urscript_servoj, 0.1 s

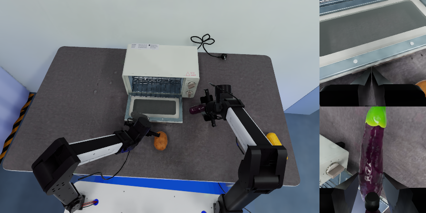R joints 5 104 74 -33 -14 77, 431 -225 88, 41 29 -86, -83 -26 -49, 37. L joints -44 105 53 3 -19 -18, 355 37 37, 67 -20 -71, -30 -95 -2, 2. Camera 18 -46 865, 47 3 -88, 6 -100 0
servoj([0.0847, 1.8217, 1.2952, -0.5681, -0.2501, 1.3496]) # right
rq_move(146) # right
servoj([-0.7651, 1.8311, 0.9327, 0.0482, -0.3315, -0.3152]) # left
rq_move(250) # left

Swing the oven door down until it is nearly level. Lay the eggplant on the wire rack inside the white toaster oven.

servoj([0.0826, 1.8172, 1.2953, -0.5626, -0.2439, 1.3547]) # right
rq_move(186) # right
servoj([-0.7819, 1.7999, 0.8954, 0.0636, -0.3644, -0.3437]) # left
